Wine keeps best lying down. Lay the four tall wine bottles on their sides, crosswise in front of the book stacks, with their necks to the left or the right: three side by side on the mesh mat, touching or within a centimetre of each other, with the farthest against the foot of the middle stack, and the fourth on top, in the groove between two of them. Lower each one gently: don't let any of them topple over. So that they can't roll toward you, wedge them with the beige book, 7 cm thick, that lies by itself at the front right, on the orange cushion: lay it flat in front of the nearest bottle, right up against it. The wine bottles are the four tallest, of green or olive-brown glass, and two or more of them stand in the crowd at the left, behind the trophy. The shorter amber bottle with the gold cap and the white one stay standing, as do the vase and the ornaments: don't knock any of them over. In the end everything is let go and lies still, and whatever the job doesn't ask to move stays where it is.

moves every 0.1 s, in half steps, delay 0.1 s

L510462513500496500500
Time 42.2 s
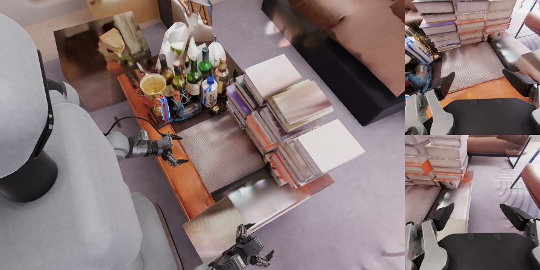C562 R554733278570556544553500415101e426678193 L484736361577560523527502404100e343657325

L522426524500490500500
L537388537501486496500
L541376538500484497500e512520517
L544370548501484496500e524534528
L548368546502486494500
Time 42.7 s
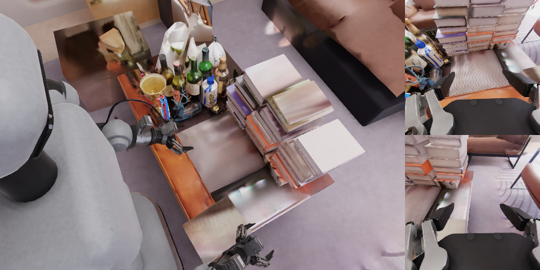C562 R554733278570556544553500415101e426678193 L489717369573562530537501407100e346660327

L544384568502478497494
L546392586502474494494e559540669
L544418602504474495486
L537440615504470498489
L524460625503468500483e577524597
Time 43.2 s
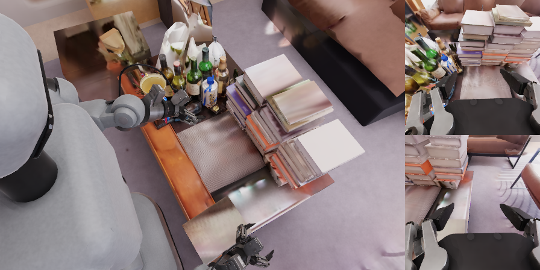C562 R554733278570556544553500415101e426678193 L497695386567561543555500416093e357669349

L512472628501470498488e564516572
L478480630502470497487
L451486626501472498493
L420494608502480501495e445442524
L402498594502486501500e412412522
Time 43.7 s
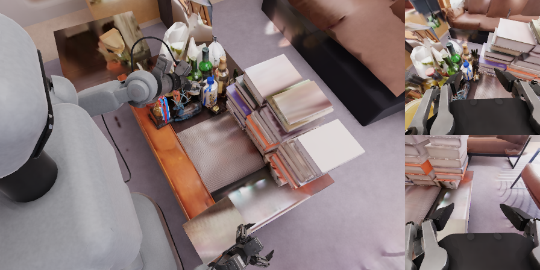C562 R554733278570556544553500415101e426678193 L496689416554560559575499433072e368673363

L394516586502490504500
L394530583500490503500
L406548577500492503500e431420489
L420558568500494503500e448422503
L451544539
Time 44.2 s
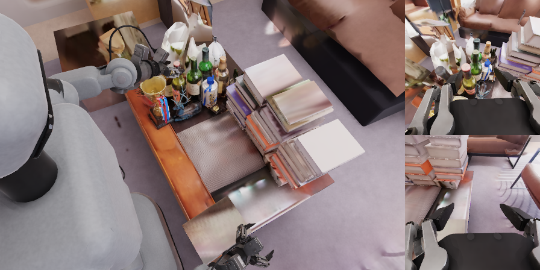C562 R554733278570556544553500415101e426678193 L472694438549559564580498440070e348653362

L476520515
hold
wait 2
L516526522500500500492
L531554543500500500492
L533568549500500500482
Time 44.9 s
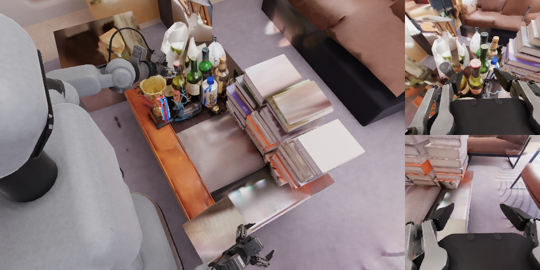C562 R554733278570556544553500415101e426678193 L470701444548560564580499440066e347649365

L530566547500500500486e540514547
L517540528499500502460e525504531
L504516511499500502460
L503506502500500500460
L503506502500500500474
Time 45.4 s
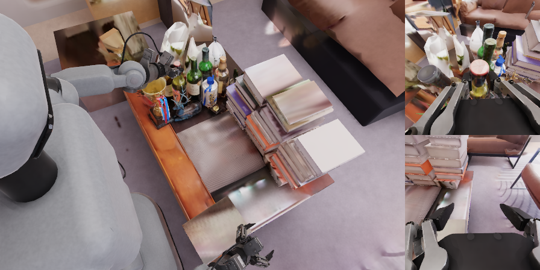C562 R554733278570556544553500415101e426678193 L475710451548560564580500440027e353651372

L503506500499500502474
L501508498499500502474
L500468503
L498428509
L504378511
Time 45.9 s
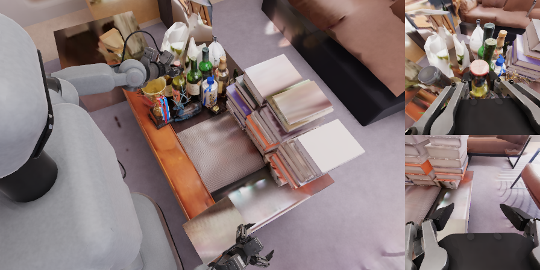C562 R554733278570556544553500415101e426678193 L474709451547562563580500440027e353650373

L509348512506500495490e490454527
L510346507505500494490e491448533
L508350506
L510352507
L511346508507500498490e511462538
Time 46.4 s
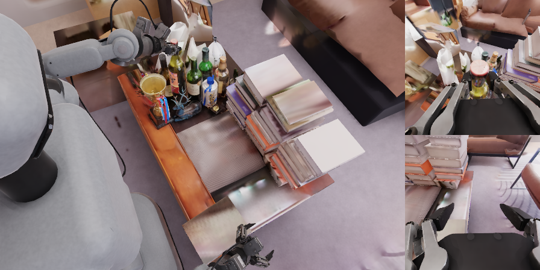C562 R554733278570556544553500415101e426678193 L474678452547563562581499441027e352642378

L513354510507500498490e511450546
L508370509507502498490
L504424508
L502464507e501488508
L500490503e499490504
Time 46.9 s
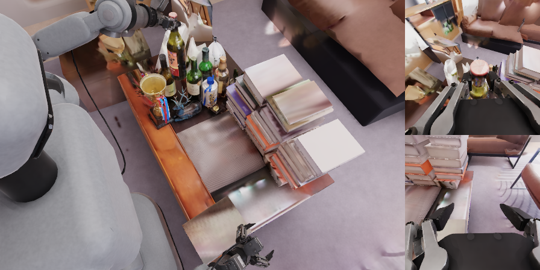C562 R554733278570556544553500415101e426678193 L476653453548561563580500440027e355635386

L502490501
L503488502
L503488502
L502492501
L502494501
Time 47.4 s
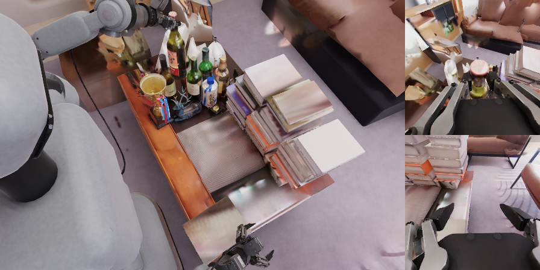C562 R554733278570556544553500415101e426678193 L476653453548561564580500440027e354634386

hold
hold
hold
L528502469503512502490
L557504433505524506490
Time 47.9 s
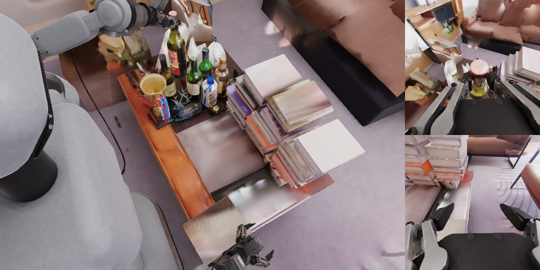C562 R554733278570556544553500415101e426678193 L477652453548560564580500439027e355633387

L581512401504534508490e511446533
L587514393506538509490e517432540
L586512394507540510490
L585512396507538510490
L586514394507538510490
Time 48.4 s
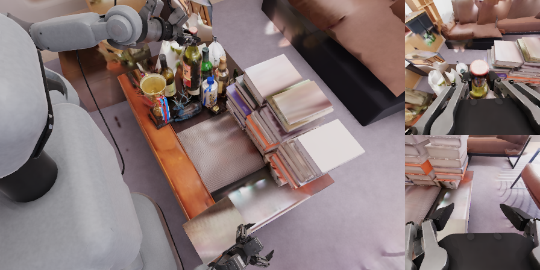C562 R554733278570556544553500415101e426678193 L497653430562560551558508419027e360622395

L587514393507538510490
L586518397507538510490
L585522399507538510490
L578554421509530512490
L574582440512524511490
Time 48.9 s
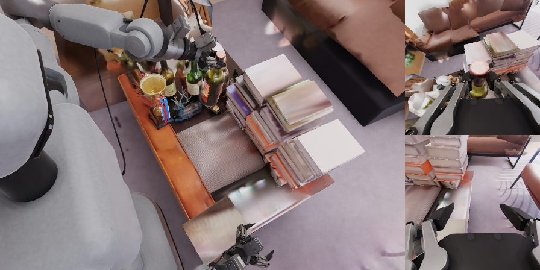C562 R554733278570556544553500415101e426678193 L520656403572562533527518406027e380607408

L558618466512514514490
L546634485512508514490
L540642497512504514490
L540640497512504514490
L541638495513506512490
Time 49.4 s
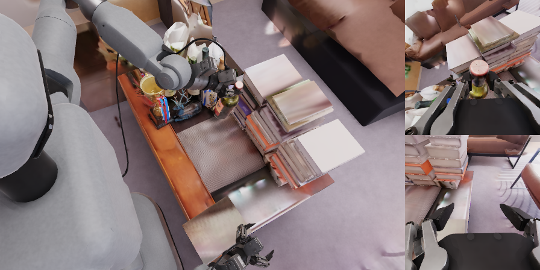C562 R554733278570556544553500415101e426678193 L536683395570564531515529406027e412596415

L541636498513506512490
L538626493516504512490
L535612486518502513490
L531588468522502514490
L528570459526500512490
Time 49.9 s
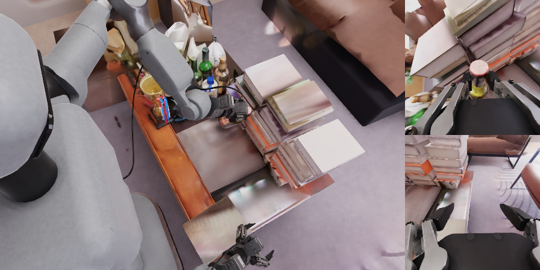C562 R554733278570556544553500415101e426678193 L546711390566566536507543410027e445604410

L533558439532506507490
L535556429536512502490
L536562425537520497490e615558406
L532570427538526493490e602562399
L527578433536532495490
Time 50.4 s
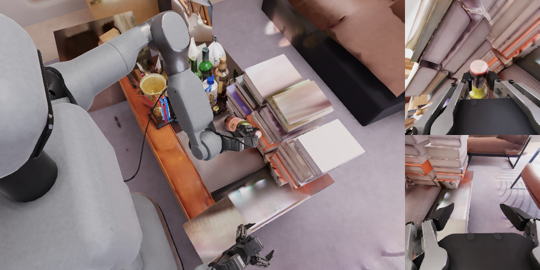C562 R554733278570556544553500415101e426678193 L557723372571553547499567426027e473618393

L524586438534534498490
L521590451527538507490
L519592457520542517490
L518584476512540524490
L515578484506538529490
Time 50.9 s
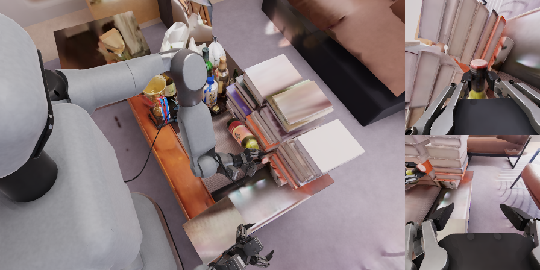C562 R554733278570556544553500415101e426678193 L565743355583547529474580446028e485629376

L514572491501534533490
L516570495498532533490
L516564499497526530490e496500505
L512558504498520526490e492512507
L508548509500510520490
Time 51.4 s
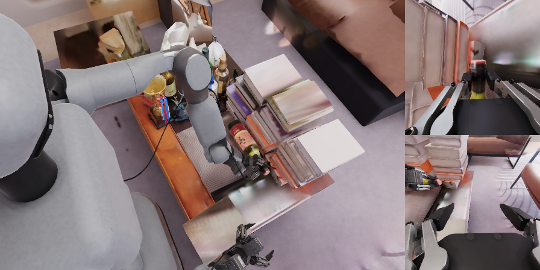C562 R554733278570556544553500415101e426678193 L569759349574568505440568457028e487625374

L504546508501506518490
L500542507502502517490
L498538509505500514490
L494526511506500509490e497518498
L493514510e492512507
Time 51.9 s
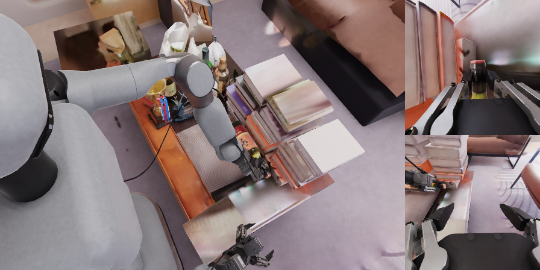C562 R554733278570556544553500415101e426678193 L571768348562578500428558462028e488629371

L496506512
L493506512
L493506512
L493506512
L494506511
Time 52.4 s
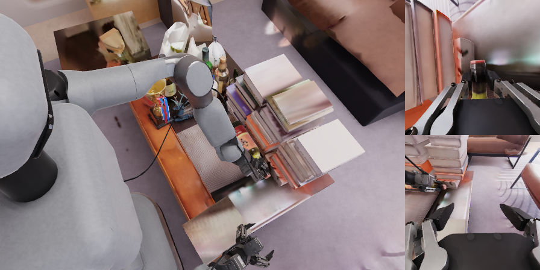C562 R554733278570556544553500415101e426678193 L571769348562579501427557462028e487630372

L497506508
L496504505
hold
hold
hold
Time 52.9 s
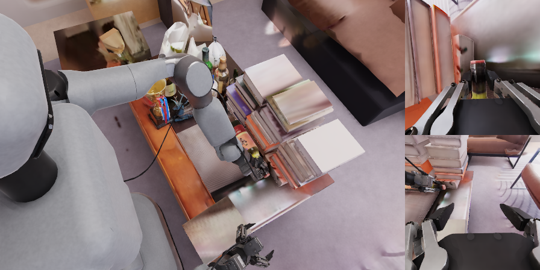C562 R554733278570556544553500415101e426678193 L571770349561579502427557463028e487630372

hold
L498498499500500500521
L497498500500500500521
L497492500500500500519
L494488501500500500506
L469458502498498499500e485466541
L445430504497496498500e473440563
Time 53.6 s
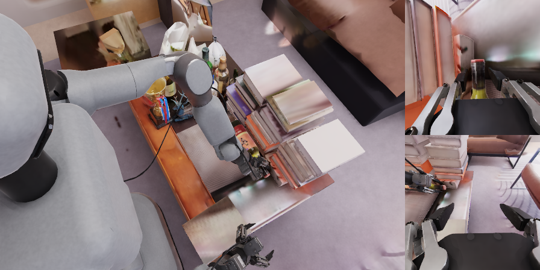C562 R554733278570556544553500415101e426678193 L569767350561579502427557462047e486627375

L437410525489482492500
L435404544482470484500
L435410571477460480506
L438414576474456478506
L443414580473454475508
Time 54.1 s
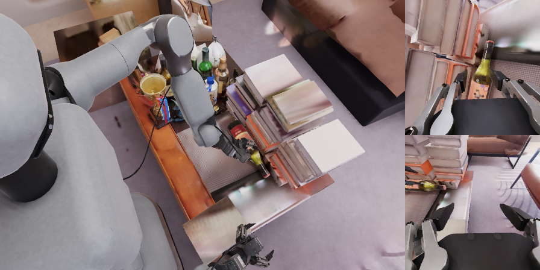C562 R554733278570556544553500415101e426678193 L554746364570571510448560439050e471615395

L443414580475454477505
L445414581475454477506e409470555
L449412582475456474500e408470546
L447414585476456475506
L442416589475454477500
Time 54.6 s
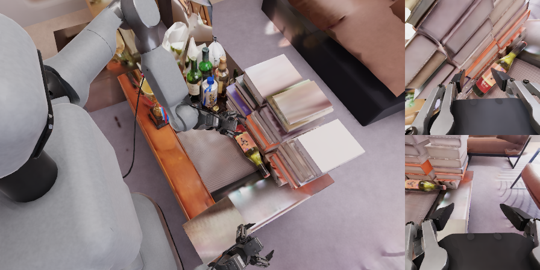C562 R554733278570556544553500415101e426678193 L541724387577558527492551414059e447609410

L448412583475454474506
L450410587475452474500
L444418588476454475505
L440422590478456476500
L426444592480460477500
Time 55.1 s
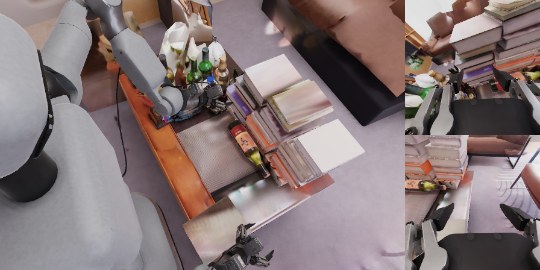C562 R554733278570556544553500415101e426678193 L526704412572550548538528412066e419605416

L421454593481464478500
L408482594485470484500
L405492591486474485500
L397512588488478489500
L396518590491478488500
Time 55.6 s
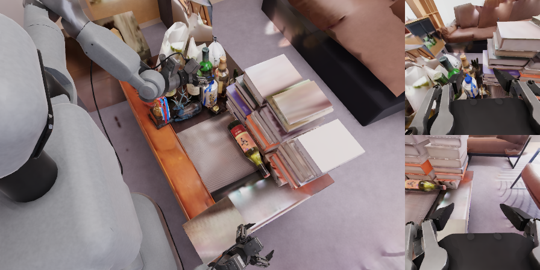C562 R554733278570556544553500415101e426678193 L504698435565548560564508424067e389605412

L404522583494482491500
L410522575495484494500
L448514543495490496500
L481504516
L504496498
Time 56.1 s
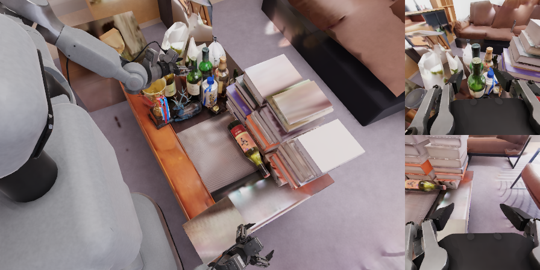C562 R554733278570556544553500415101e426678193 L484702451559547565574500433067e373607406

L503496500
L504496498
L504498498
L504498498
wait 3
L520522520500500500494
L537546540500500500494
L537554550503500502484
L527554550502500504487
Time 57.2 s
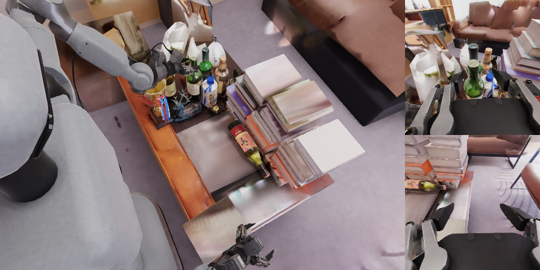C562 R554733278570556544553500415101e426678193 L491706455561546565574498432061e382606410

L513536532502500504460
L500514517503500502460
L494508505499498502460
L498506503499498502474
L498506503499500502474
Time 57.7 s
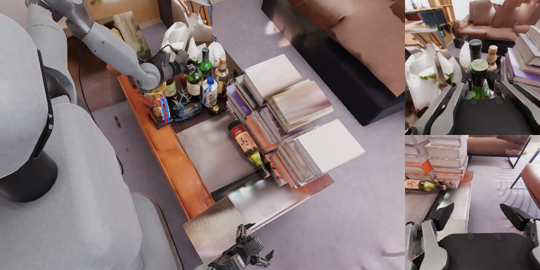C562 R554733278570556544553500415101e426678193 L494711461560546565574499433027e392606413

L499508502499500502474
L493472500
L489434494
L494390498
L506366499502500494490
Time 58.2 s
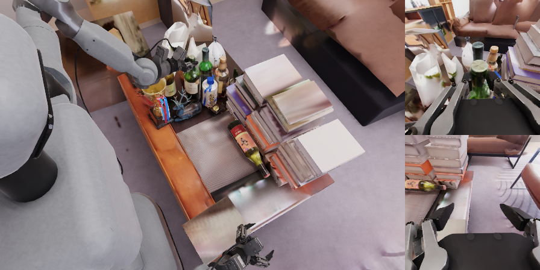C562 R554733278570556544553500415101e426678193 L491706460558550564574501432026e383606410

L510354500502500491490
L509354502503498492490
L508354503503498492490
L509354502503500492490
L505368504502500494490
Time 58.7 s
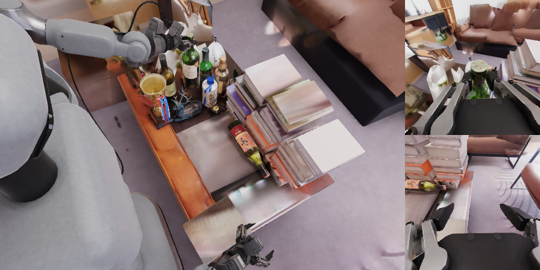C562 R554733278570556544553500415101e426678193 L490676459559550564574500432026e361613397

L506378505504500495490
L506424505504500495490
L505462504504498495490
L500492503
L500492503
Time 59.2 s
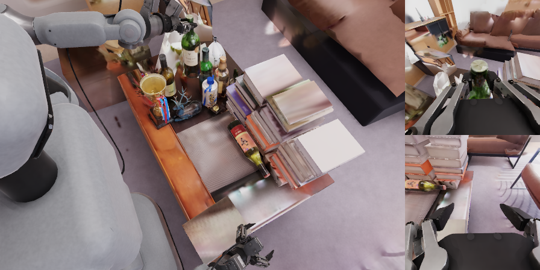C562 R554733278570556544553500415101e426678193 L491659459559548565574500432026e356616394

L503492502
L502492504
L500492503
L500494503
L500496503
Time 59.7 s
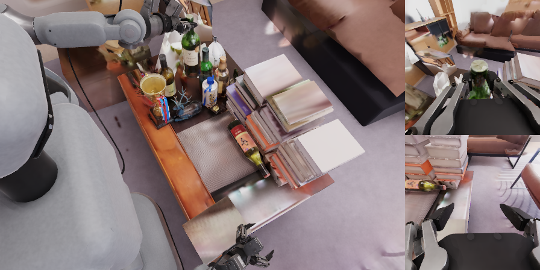C562 R554733278570556544553500415101e426678193 L491658459559548565574500433026e357616394

hold
hold
L519498462503512502490
L537498423506524505490
L555500386507532508490
L556504377507534510490
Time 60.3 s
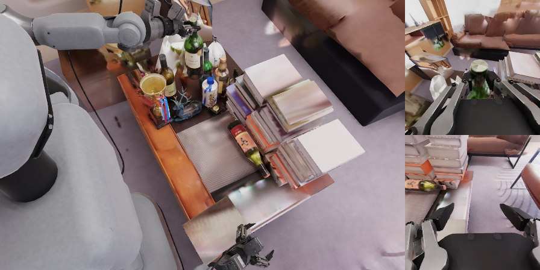C562 R554733278570556544553500415101e426678193 L495657453564546562569502427026e356616393

L560502373508536509490
L560502373508536509490
L559504374507536510490
L557504373507536510490
L555518379510534510490
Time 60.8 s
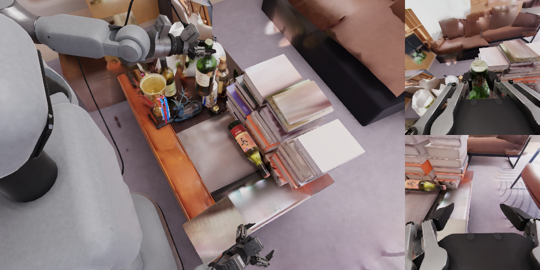C562 R554733278570556544553500415101e426678193 L511657420577548542541513410026e363612399

L554534381512534511490
L540578405510524513490
L530608430510516513490
L517636450511510516490
L514642458512508514490
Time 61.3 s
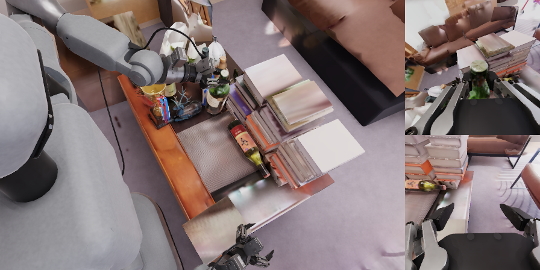C562 R554733278570556544553500415101e426678193 L522667398581550530521524405026e379606409

L511642461510506513490
L510642460510506513490e657504524
L511636461512506514490e660516509
L512632464516508515490
L514610461519504514490
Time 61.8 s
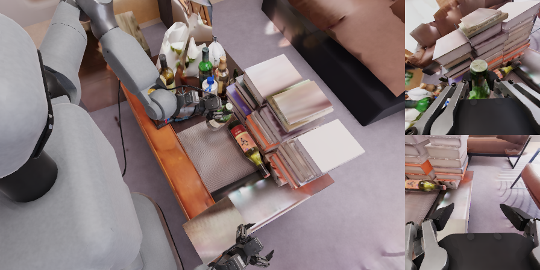C562 R554733278570556544553500415101e426678193 L528702387578554531512536408026e419607415

L515590456521502516490
L529570441525508516490e649534454
L535560436529512514490e651526441
L540554430530524513490
L538562429530532513490
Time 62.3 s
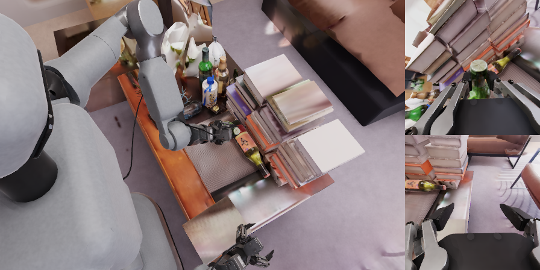C562 R554733278570556544553500415101e426678193 L536720373575555538501556417026e454616406

L536572432526538515490
L532578434524542515490e583506435
L529582444518542519490e578494436
L528586449516542522490
L523582465513534520490
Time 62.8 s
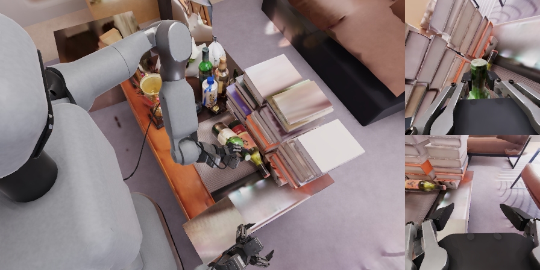C562 R554733278570556544553500415101e426678193 L547736354579558520467568434027e475619391

L519578472510530520490
L512580477509528522490
L510578483507524520490
L507574488507520518490
L504572491505518516490
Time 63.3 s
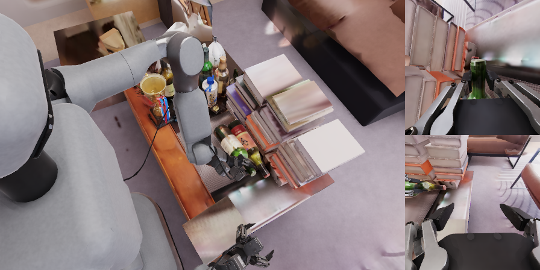C562 R554733278570556544553500415101e426678193 L553753344572569504441564450027e483621382

L501564496504514515490
L499554502505510514490
L495546504508506513490e499526492
L495544504509504512490e498528493
L495526506505500506490
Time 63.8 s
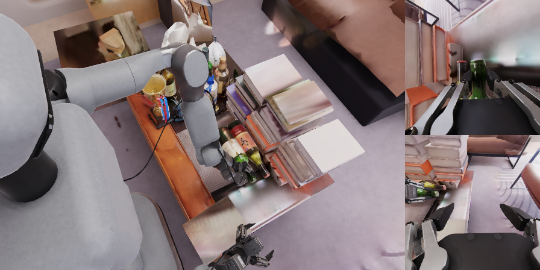C562 R554733278570556544553500415101e426678193 L554766342564577500429558459027e485625377

L494514508
L492508507
L492508507
L492508507
L492508507
L492506507
L494506505
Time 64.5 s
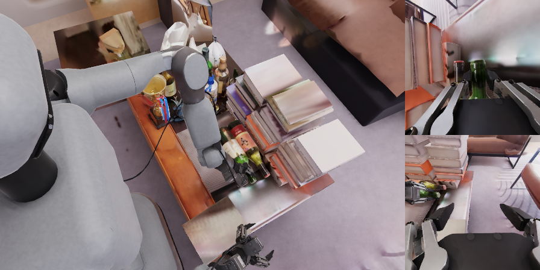C562 R554733278570556544553500415101e426678193 L555767342562578501429558460027e485627376

L495504504
L496502502
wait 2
L497500500500500500526
L497498500500500500526
L496494499500500500523
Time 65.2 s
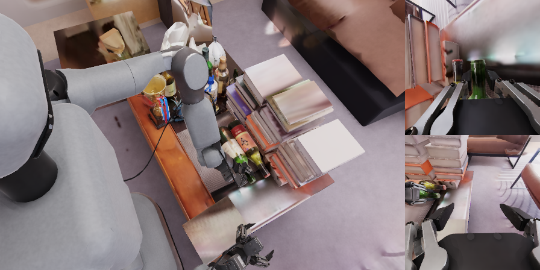C562 R554733278570556544553500415101e426678193 L554768342562579501428557460037e485627377

L494488501500500500507
L473460503498498499500
L452434504e476452549
L446416529492486491500e452450574
L452408551485474484500
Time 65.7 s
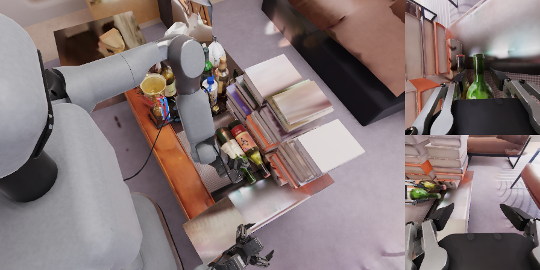C562 R554733278570556544553500415101e426678193 L547759345563577503431558458052e481621383

L460414577480464480505
L470418585477460478505
L474420593477458478506
L475420591477458478500e418470556
L476420592476458475500e420470548
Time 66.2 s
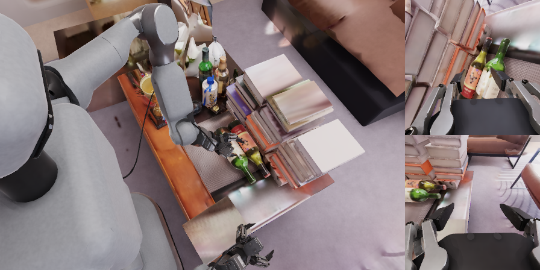C562 R554733278570556544553500415101e426678193 L539738367574566513461558429057e461613402

L477420595478460476500
L473422597477458478505
L477418595478458476505
L478416593479458474506
L480416594477458473500
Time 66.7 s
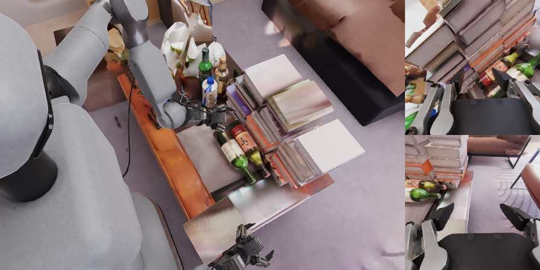C562 R554733278570556544553500415101e426678193 L533718392578554531504546411063e439607413

L478420596476458475500
L476422599478460476500
L469432602481462476500
L463442607482464477500
L453462610484468481505
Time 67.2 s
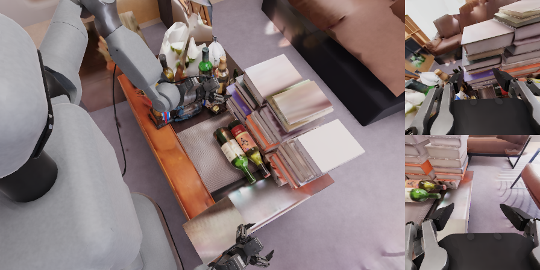C562 R554733278570556544553500415101e426678193 L525701418574546550544523413065e416604416

L448472613486472482505
L440492615488476486500
L435502614491480488500
L431512613493482490500
L428516614494482491500
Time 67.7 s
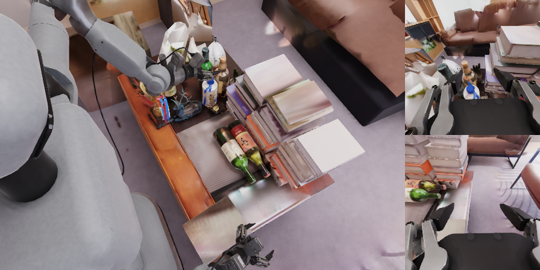C562 R554733278570556544553500415101e426678193 L510698445568543559563506423069e395604414

L432518601495484494500
L439518592495486494500
L465508554498492496500
L486502522
hold
